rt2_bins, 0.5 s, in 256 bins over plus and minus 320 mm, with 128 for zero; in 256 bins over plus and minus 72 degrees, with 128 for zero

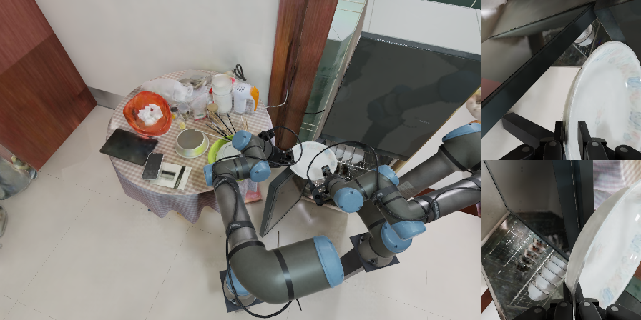R 282 -120 808, 66 -23 -72, 75 27 60, 4. L 385 -4 796, -3 -72 -69, -8 -69 72, 18. Camera -169 366 1786, 53 -14 -84, -25 -97 1

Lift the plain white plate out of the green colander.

0 128 125 124 131 129 120 255 132 145 143 137 135 138 161
